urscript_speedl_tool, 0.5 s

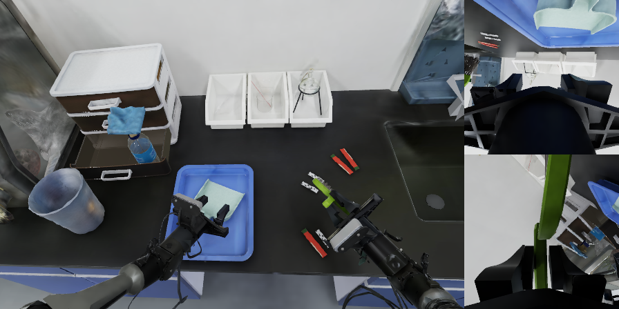R 188 641 314, -50 8 86, -62 66 -42, 16. L -111 706 343, 46 38 80, -88 10 46, 56. Camera 852, -7 81 59, 100 9 0

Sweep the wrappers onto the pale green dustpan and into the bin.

speedl(in_tool([0.020, -0.020, -0.044, 0.09, 0.10, 0.48]), a=5) # right
rq_move(224) # right
speedl(in_tool([0.029, 0.040, -0.002, -0.08, -0.11, 0.07]), a=5) # left
rq_move(87) # left
